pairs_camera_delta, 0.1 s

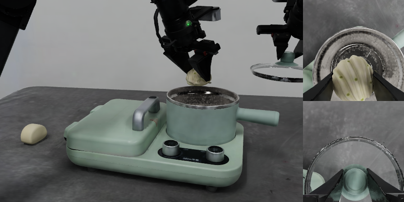R 306 -103 706, 2 54 84, 100 1 -4, 30. L 101 -56 680, 39 76 52, 54 27 -80, 45. Camera 337, 0 -95 -30

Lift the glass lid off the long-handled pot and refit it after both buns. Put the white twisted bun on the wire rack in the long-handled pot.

R: position x=+0 y=+0 z=+0 grip=-30 | L: position x=+10 y=+3 z=+4 rotation rx=-0.3 ry=+1.3 rz=-0.5 grip=-13
